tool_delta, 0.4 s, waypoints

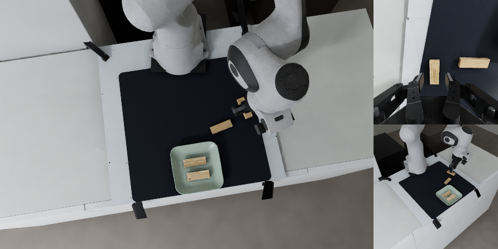R 168 892 293, -7 98 17, -92 0 -39, 42. Camera 944, -1 97 26, 100 1 0

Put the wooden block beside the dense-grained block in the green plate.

R498500529500500501501
